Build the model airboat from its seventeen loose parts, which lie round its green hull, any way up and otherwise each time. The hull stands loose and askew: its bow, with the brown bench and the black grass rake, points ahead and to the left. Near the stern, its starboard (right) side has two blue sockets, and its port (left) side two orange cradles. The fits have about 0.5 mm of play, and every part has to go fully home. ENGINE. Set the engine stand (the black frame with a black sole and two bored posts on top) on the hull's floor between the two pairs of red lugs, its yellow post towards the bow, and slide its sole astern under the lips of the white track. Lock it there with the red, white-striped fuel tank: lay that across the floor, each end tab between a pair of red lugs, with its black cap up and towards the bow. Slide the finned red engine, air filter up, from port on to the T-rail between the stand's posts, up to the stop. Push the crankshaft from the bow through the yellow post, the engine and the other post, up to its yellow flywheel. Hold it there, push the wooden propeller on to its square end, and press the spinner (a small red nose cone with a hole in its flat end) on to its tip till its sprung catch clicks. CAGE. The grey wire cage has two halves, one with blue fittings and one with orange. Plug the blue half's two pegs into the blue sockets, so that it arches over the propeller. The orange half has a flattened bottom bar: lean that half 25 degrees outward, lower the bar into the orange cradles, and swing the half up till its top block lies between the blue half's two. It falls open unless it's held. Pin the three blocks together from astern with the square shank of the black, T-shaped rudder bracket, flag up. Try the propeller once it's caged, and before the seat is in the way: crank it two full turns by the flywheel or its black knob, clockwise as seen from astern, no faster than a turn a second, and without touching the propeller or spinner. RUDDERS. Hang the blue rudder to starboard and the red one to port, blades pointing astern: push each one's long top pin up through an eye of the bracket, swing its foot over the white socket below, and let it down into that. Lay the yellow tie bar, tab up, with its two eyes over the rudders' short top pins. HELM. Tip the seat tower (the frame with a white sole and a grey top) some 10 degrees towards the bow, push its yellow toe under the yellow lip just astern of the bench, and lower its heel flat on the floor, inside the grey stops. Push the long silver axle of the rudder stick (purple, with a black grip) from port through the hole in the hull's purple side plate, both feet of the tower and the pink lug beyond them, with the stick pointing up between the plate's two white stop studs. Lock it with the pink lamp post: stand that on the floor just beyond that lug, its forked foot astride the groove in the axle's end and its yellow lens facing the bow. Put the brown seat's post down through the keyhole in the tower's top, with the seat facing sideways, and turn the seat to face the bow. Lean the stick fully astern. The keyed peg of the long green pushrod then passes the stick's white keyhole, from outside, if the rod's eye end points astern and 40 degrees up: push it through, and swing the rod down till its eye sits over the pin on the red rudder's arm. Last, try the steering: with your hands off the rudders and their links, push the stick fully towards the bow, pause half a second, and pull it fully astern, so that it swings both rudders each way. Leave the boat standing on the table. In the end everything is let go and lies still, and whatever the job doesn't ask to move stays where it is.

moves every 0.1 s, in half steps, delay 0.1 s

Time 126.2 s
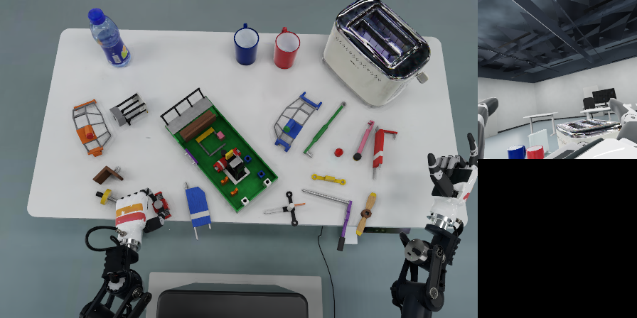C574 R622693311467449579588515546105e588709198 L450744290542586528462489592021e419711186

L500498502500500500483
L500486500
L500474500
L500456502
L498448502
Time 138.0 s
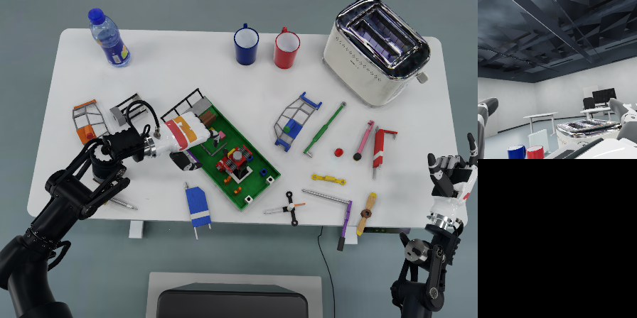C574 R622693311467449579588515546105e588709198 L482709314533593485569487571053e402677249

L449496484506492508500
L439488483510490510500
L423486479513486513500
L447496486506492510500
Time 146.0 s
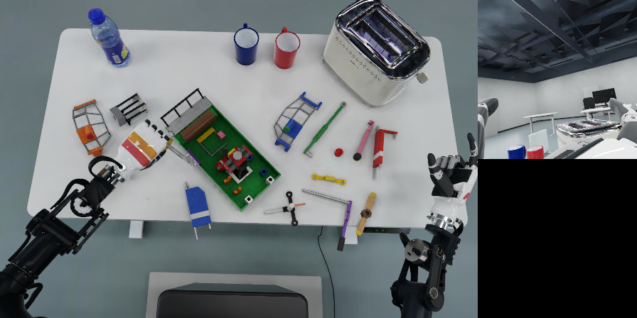C574 R622693311467449579588515546105e588709198 L461724327530585543559448561043e395683237

L570496541505512488490
L568498537504512490490e556514548
L562498533504512490490e556510544
L551492532506510492490
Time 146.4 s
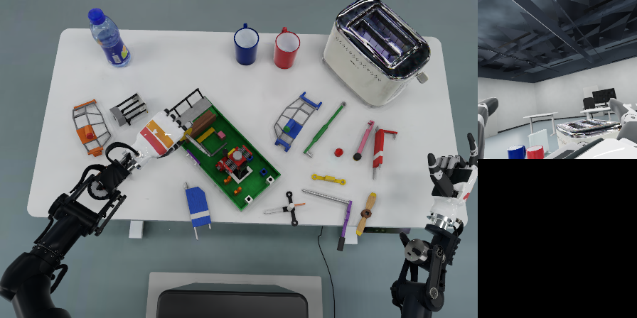C574 R622693311467449579588515546105e588709198 L471725334539582542560443556043e403687244

L545494524504508494490
L537496516502506496490
L528502511502504496490
L524506505
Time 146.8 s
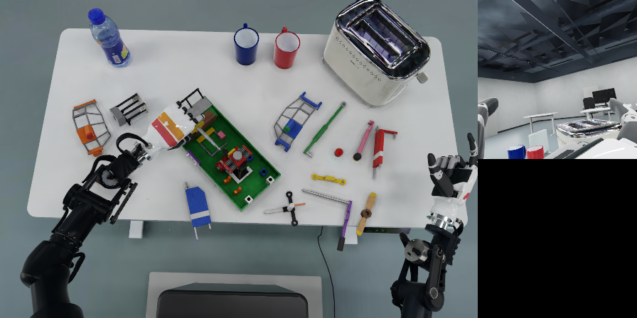C574 R622693311467449579588515546105e588709198 L478725338544580542561440552043e412689250

L522506503500504498490
L518504501
L516504501502502498490
L516504501e520512501
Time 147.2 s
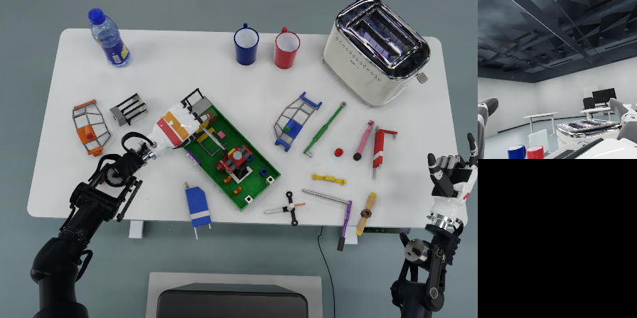C574 R622693311467449579588515546105e588709198 L480726339545579541561439551043e415690251

L516506501500504498490
L516510497
L512504499
L508498500
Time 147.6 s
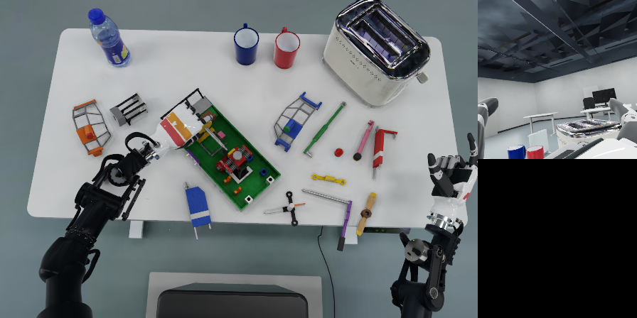C574 R622693311467449579588515546105e588709198 L482728339546579540561439550043e418691251

L504498500
L504498500
L504498500
L504498500
L504498500
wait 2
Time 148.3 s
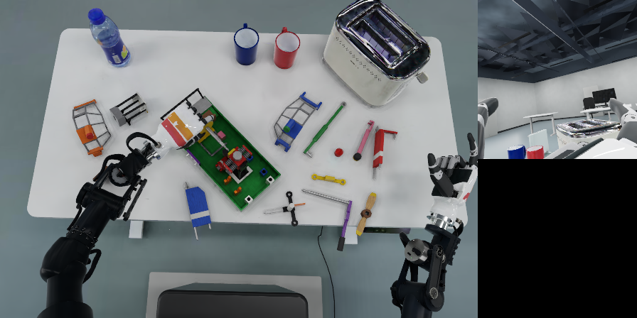C574 R622693311467449579588515546105e588709198 L483728339546579541561438550043e418691251

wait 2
L502498498502500500490
L506498494
L506502490
L504504490502498500490
L502504492
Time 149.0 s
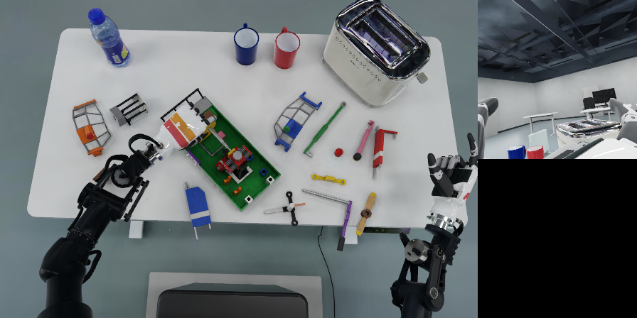C574 R622693311467449579588515546105e588709198 L485727338547578542560437549043e418692251

L504504490
L504504490
L504504490
L504504490
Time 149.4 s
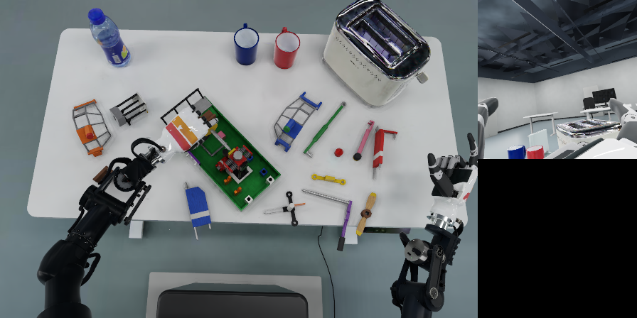C574 R622693311467449579588515546105e588709198 L486727336547577543560437549043e417692250

L504504492
L502504494
L498504496
L496504498
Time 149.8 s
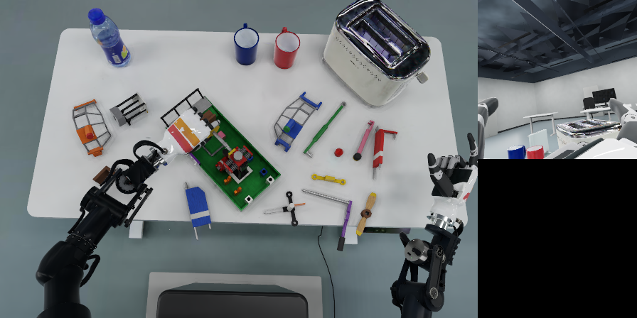C574 R622693311467449579588515546105e588709198 L487727335547577543560437549043e416692249

L496504498
L498504498
L496504498
hold
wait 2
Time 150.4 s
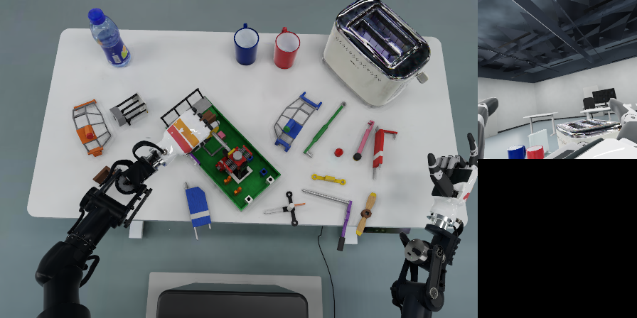C574 R622693311467449579588515546105e588709198 L487727335546578543560437549043e416692249

hold
L504500498
L508500494
L510500492
L508500492
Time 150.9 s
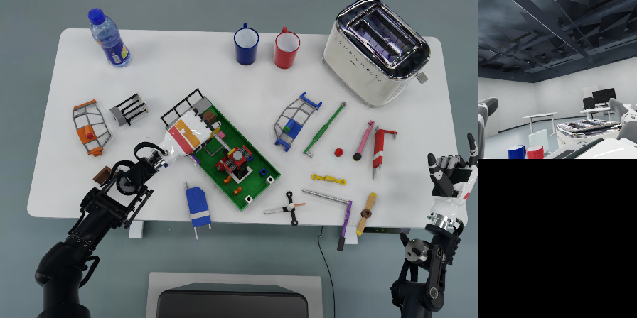C574 R622693311467449579588515546105e588709198 L488727334546578543560437549043e416693249

L508500492
L508500492
L504500494
L504500494
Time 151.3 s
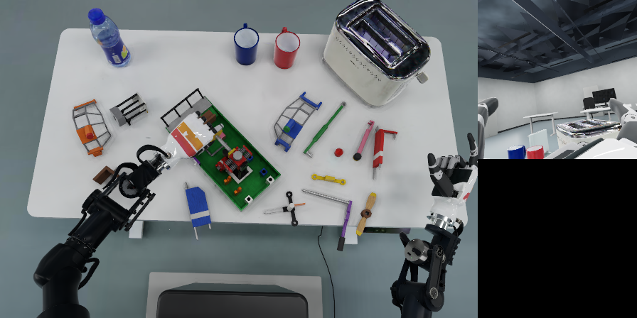C574 R622693311467449579588515546105e588709198 L489727332546578543560437549043e415693248

L506500494
L510500492
L506500494e496490506
L506500494e494490506
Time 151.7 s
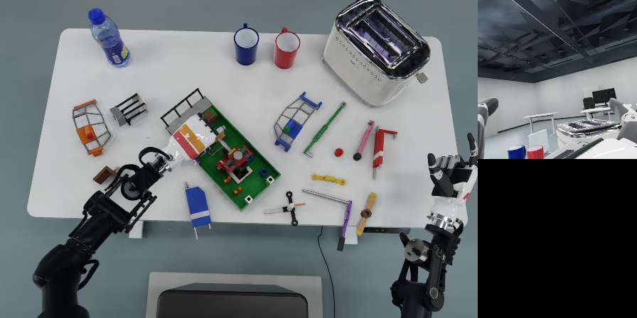C574 R622693311467449579588515546105e588709198 L490727331547577543559437550043e414693248

L508498494
L510498490
L510498492
L506500496
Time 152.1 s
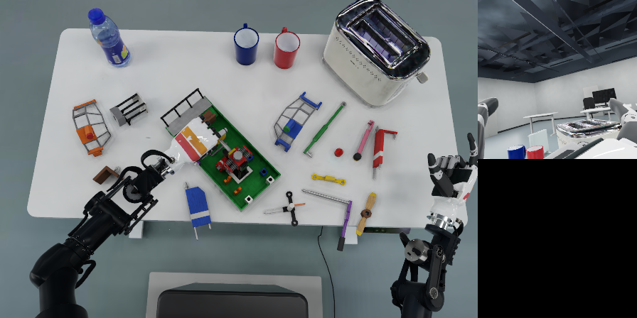C574 R622693311467449579588515546105e588709198 L492727330546578543560437549043e414692248

L506500494
L510500490
L506500494
L506498494
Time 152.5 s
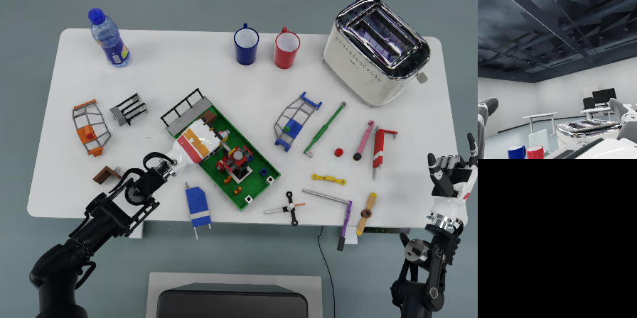C574 R622693311467449579588515546105e588709198 L493727328546578543560437549043e413692248

L508498494e496492506
L510500492e496490506
L504496496
L506498494
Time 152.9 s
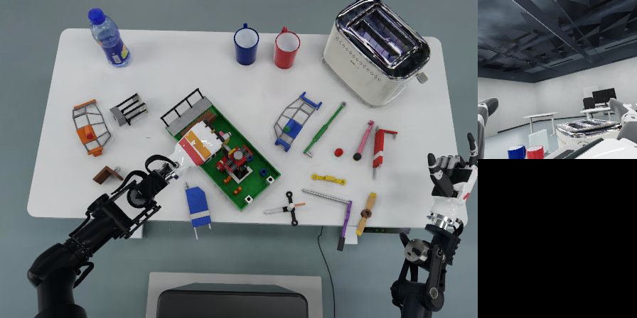C574 R622693311467449579588515546105e588709198 L494727327546578543560437549043e413692248

L508498494
L510498492
L506498494
L506500494
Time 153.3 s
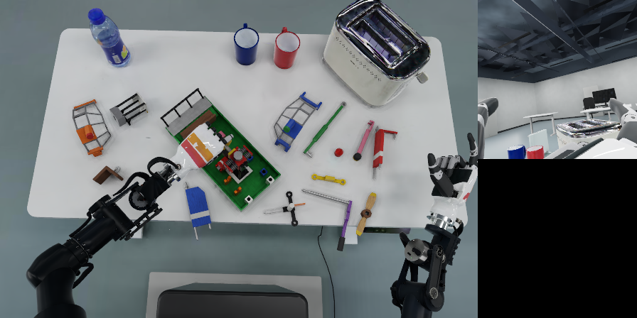C574 R622693311467449579588515546105e588709198 L495727325546578543560437549043e413691248

L506500494
L510498492
L506498494e498490508
L506498494e498490508
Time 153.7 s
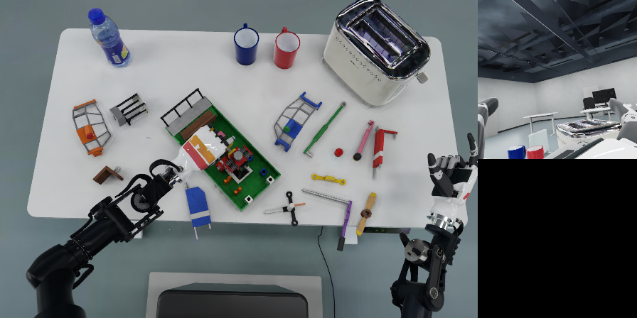C574 R622693311467449579588515546105e588709198 L497727324547578542560437550043e413691248

L506496496
L510498494
L506498496
L508498494
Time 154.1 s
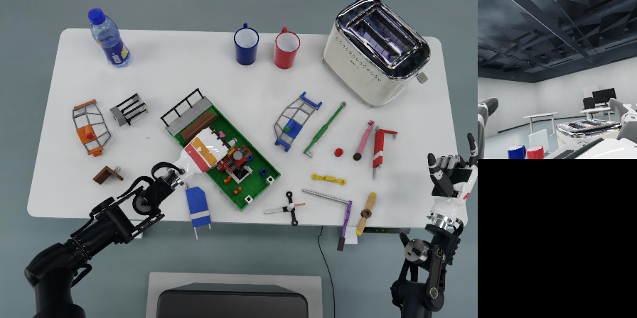C574 R622693311467449579588515546105e588709198 L497727323546578543560437549043e412691248

L510498492
L508498492
L508498494
L506500498e502492508
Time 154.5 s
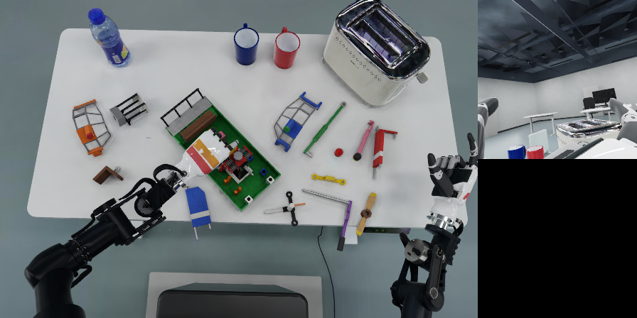C574 R622693311467449579588515546105e588709198 L499727321546578543560437549043e412691249

L504500498e500490508
L502496500
hold
hold
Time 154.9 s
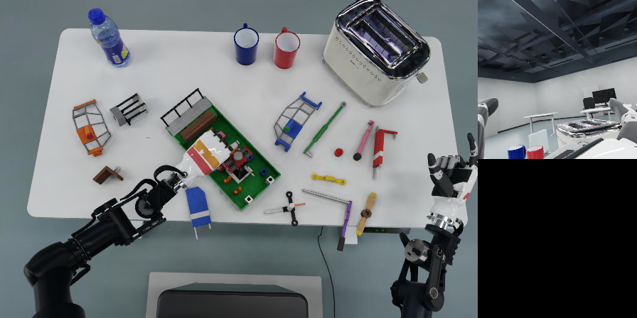C574 R622693311467449579588515546105e588709198 L499727321546578543560437549043e412690249

hold
R472502509497494486460
R443504519495486472460
R457502514497490480460
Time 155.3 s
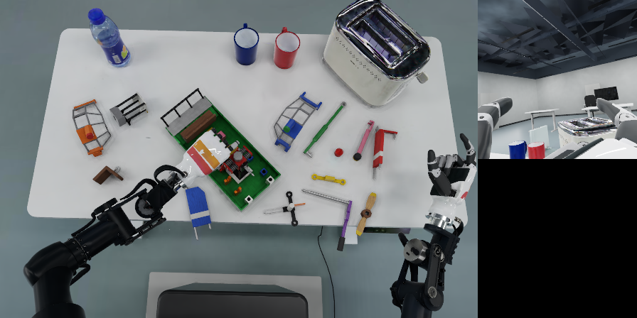C574 R616693312459454579586508550062e589709198 L499727321546578543560437549043e412690249

R459502514497490480479
R443504521495488470491
R459502516495490480500
R461500514495490480500
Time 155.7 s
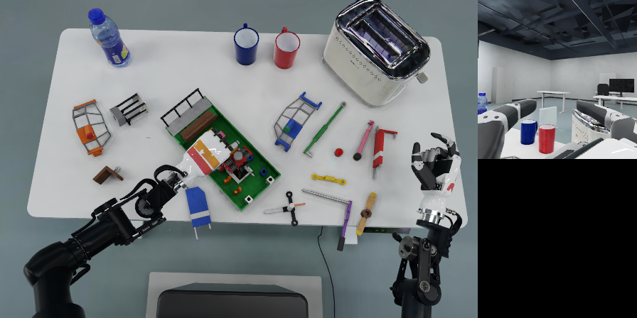C574 R607694315447463576583496556039e591707199 L499727321546578543560437549043e412690249

R443502519495486472500
R457498514497490480500
R459498514497490480500
R443502521495486470500
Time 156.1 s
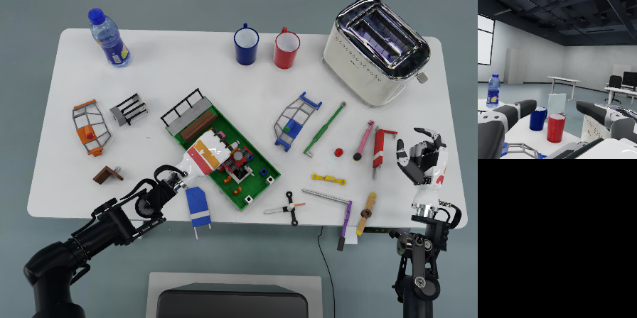C574 R599694318437475573577485562039e593706201 L499727321546578543560437549043e412690249

R457500516497490480500
R460500512499492480500
R447508514497488470500
R438510513496484464500
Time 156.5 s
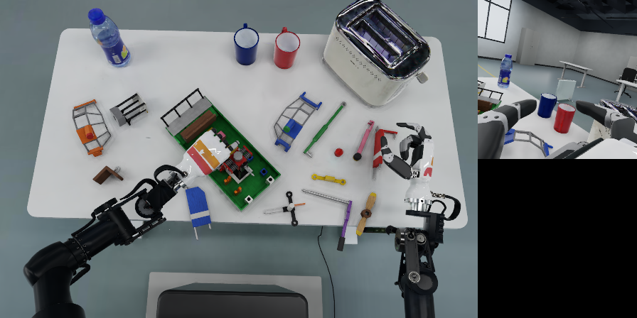C574 R588695322427490568568473569039e596704203 L499727321546578543560437549043e412690249

R444510510496484464500
R450514506497484466500
R454516502499486466500
R458522498500486464500
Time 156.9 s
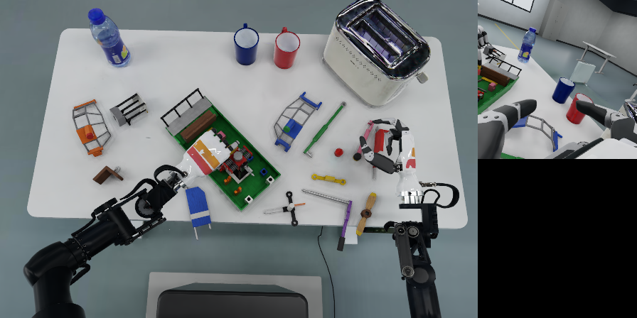C574 R577699323421511560551460576039e599701206 L499727321546578543560437549043e412690249

R460522496500484464500
R464524494500486464500
R466526491500486464500
R466526489500486464500
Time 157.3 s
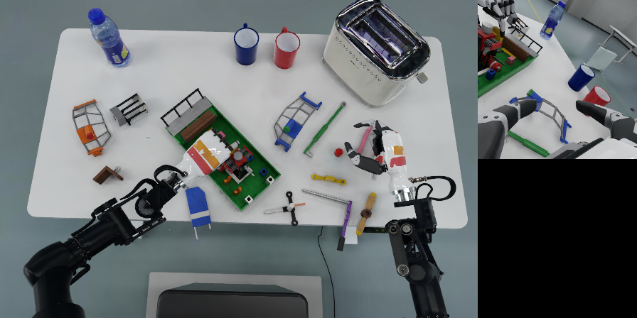C574 R570704322421532552531449580039e602698208 L499727321546578543560437549043e412690249

R470526489502484464500
R475528487503484466500
R479528487503486466500
R485530485500486464500
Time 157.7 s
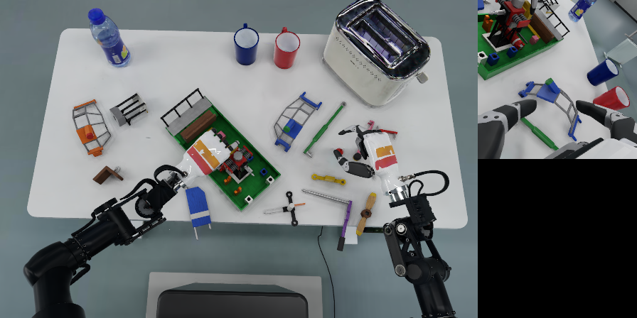C574 R564710319425549545511443582039e605695209 L499727321546578543560437549043e412690249

R487530483502484464500
R495532480502484464500
R497534480503486466500
R503532478503486466500
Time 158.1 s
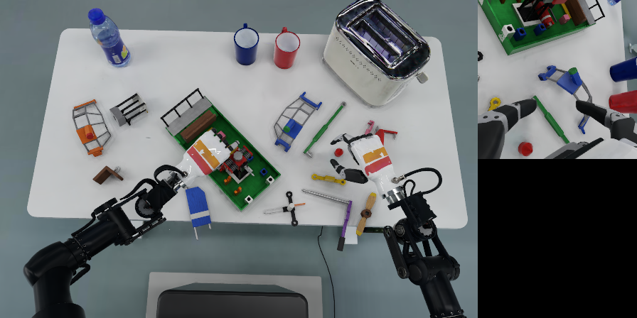C574 R563717315438569537485443581039e608690210 L499727321546578543560437549043e412690249

R507534474503484466500
R513534473503482466500
R513536471503482466500
R519536471502484464500
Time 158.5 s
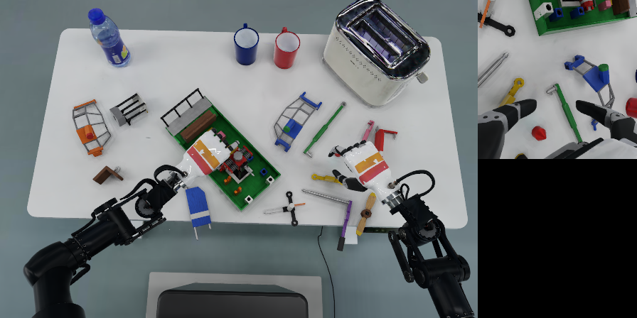C574 R564724310450580533464447577039e611687209 L499727321546578543560437549043e412690249

R521536469502484464500
R526534465501482466500
R530534461501482468500
R536534458501482466500
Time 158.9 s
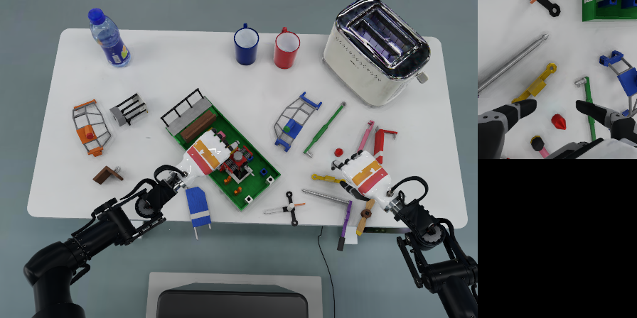C574 R569731304468590529443457570039e614682208 L499727321546578543560437549043e412690249

R540534454499482466500
R546532454499482468500
R548532452497482468500
R533522467497488480500e514458499
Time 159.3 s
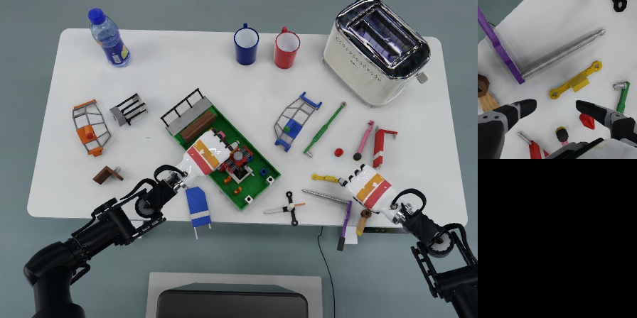C574 R577738295487596526426473562039e617676205 L499727321546578543560437549043e412690249

R531516471499490482500e514456503
R539516470499488478500
R535516470499488478500
R519510481499494488500
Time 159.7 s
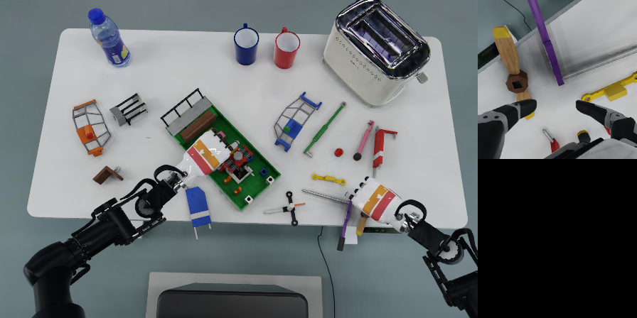C574 R585742288501597524417487555039e619668204 L499727321546578543560437549043e412690249

R515510483500494492500
R517512483500494490500e504474508
R517512483498494490500e504472510
R516504489500496490500
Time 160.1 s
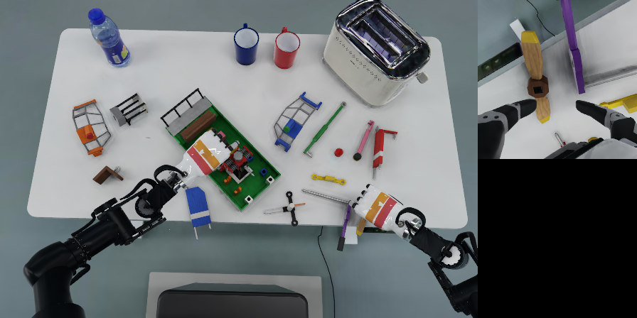C574 R588745284506597523415493551039e620665204 L499727321546578543560437549043e412690249

R512502491500496492500
R510506490500496494500
R512508489500496494500
R512508489498496494500
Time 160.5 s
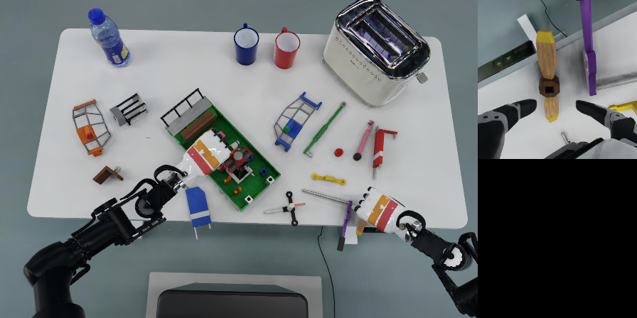C574 R589745283510596524413497549039e620663205 L499727321546578543560437549043e412690249

R510506492498498494500e502482508
R506502494e500484508
R502496500
R500498502
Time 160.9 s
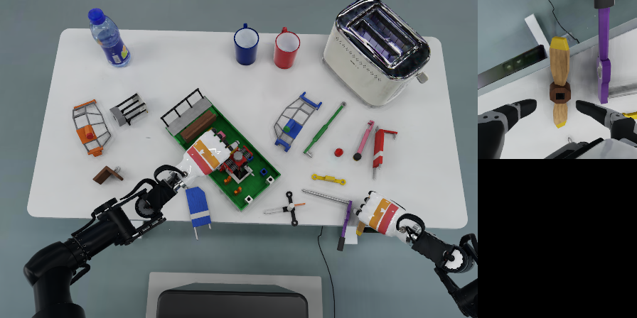C574 R591747281513597523412500548039e620662206 L499727321546578543560437549043e412690249

R500498502
hold
R500514506502500502500
R502530510
R504536508
R502534504
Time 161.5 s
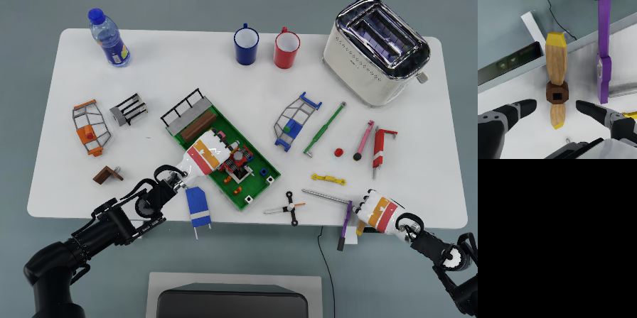C574 R591750283512596525412498548039e619664207 L499727321546578543560437549043e412690249

R502522502
R500514500e499498514
R502508500e499492514
R502504502
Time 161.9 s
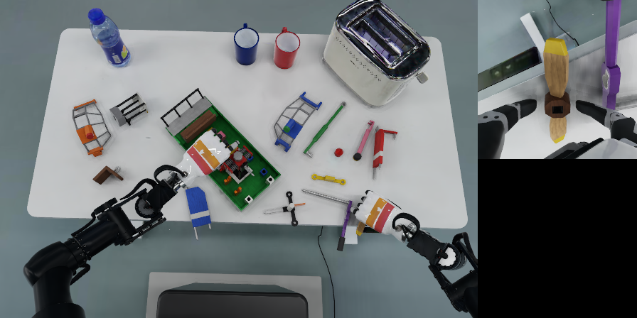C574 R591754283511596524412499548039e619666209 L499727321546578543560437549043e412690249

R502502502500500500463
R502502500500500500463
R500502500500500500483
R500502498500500500483
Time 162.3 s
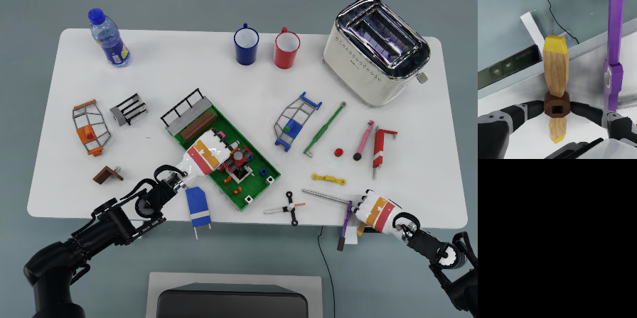C574 R591754284511596524412498548023e619666209 L499727321546578543560437549043e412690249

R500502498500498500483
R500488498
R502476498
R500458500
R500446502
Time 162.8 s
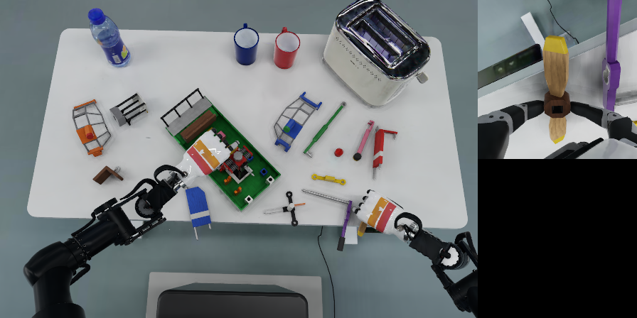C574 R592751283511596524412499547023e619664209 L499727321546578543560437549043e412690249

R500464502
R500486502
Re500492506
hold
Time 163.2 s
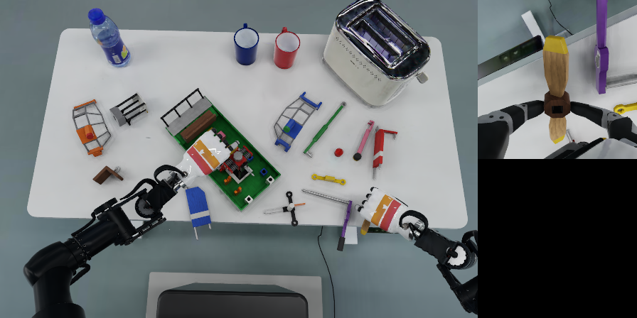C574 R592746283511596524412499547023e620660207 L499727321546578543560437549043e412690249

hold
hold
hold
hold
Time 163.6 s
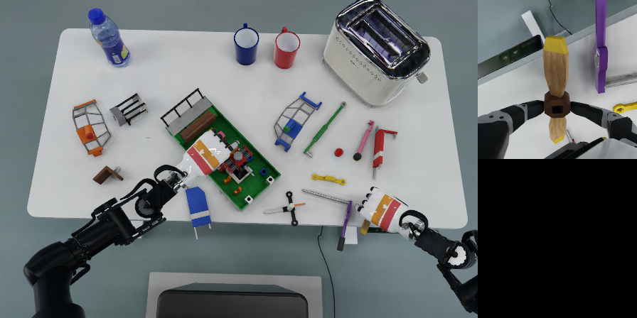C574 R592745284511596525412498547023e620659208 L499727321546578543560437549043e412690249

R476488511492508508490
R451476526487516515490
R447472530489512515490
R445472528489512517490
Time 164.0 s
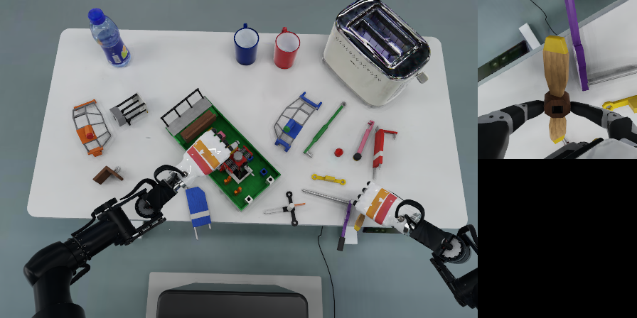C574 R585742287506598516416496555023e619660210 L499727321546578543560437549043e412690249

R443470531487516519490
R447472528489512515490
R447472528489512515490
R441470531487514519490
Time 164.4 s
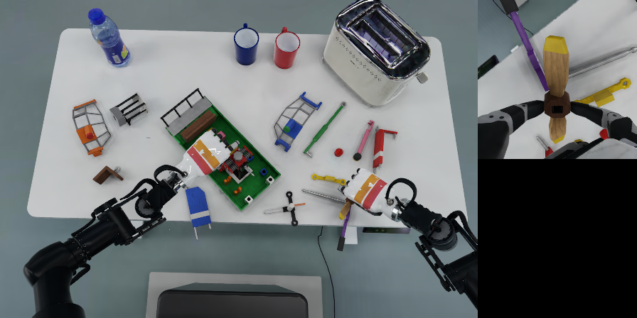C574 R575737292496600506424493564023e618661215 L499727321546578543560437549043e412690249

R449474528489512517490
R453474528489516517490
R453472530485522521490
R457472526485524523490
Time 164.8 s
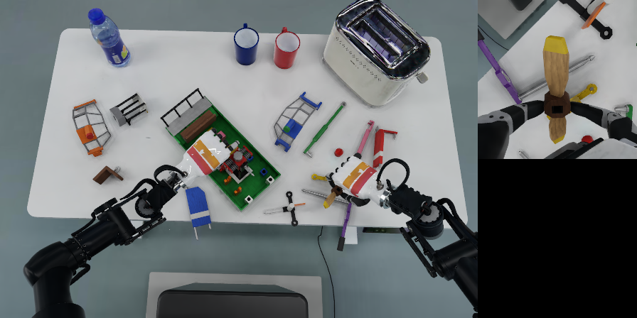C574 R566732296484599498432490573023e617664219 L499727321546578543560437549043e412690249

R469476521485526521490
R481482515485528521490
R485482513487528521490
R492488506487528521490
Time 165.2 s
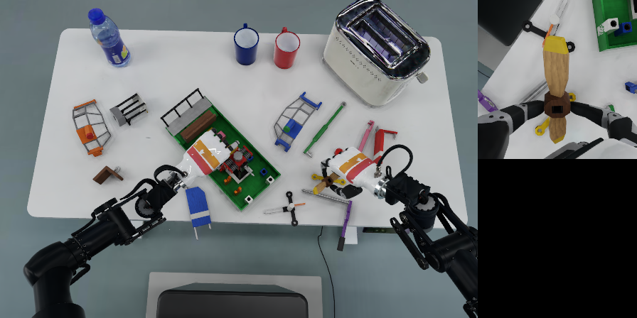C574 R560727301466594492452490587023e616666221 L499727321546578543560437549043e412690249

R498490502487528521490
R502492500485530521490
R506492502487530519490
R504492502487530519490
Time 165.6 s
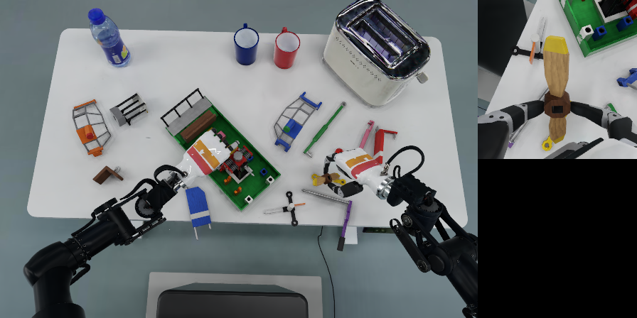C574 R560725302450586492473493596023e616667219 L499727321546578543560437549043e412690249

R502490500487530519490
R496488500487530519490
R494488502489530519490
R488486503489530517490
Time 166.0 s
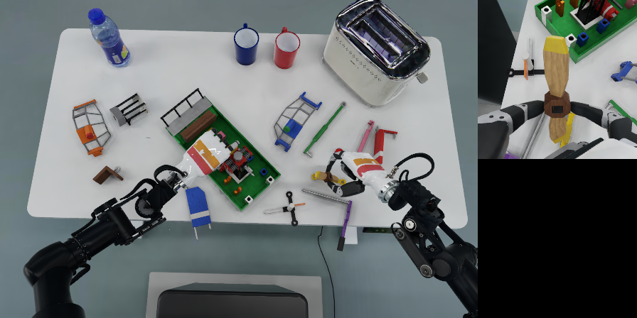C574 R560722303437578498496500600023e617667216 L499727321546578543560437549043e412690249

R486484503487532517490
R478480503489532517490
R474480503489532517490
R466478503489530517490
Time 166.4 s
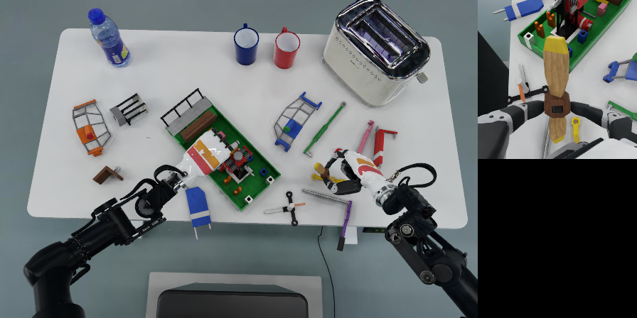C574 R557719303430571506517508598023e617668216 L499727321546578543560437549043e412690249

R464476506489532515490
R462476506489530517490
R464476506487528519490e496448544
R470484503483528517490e494424552
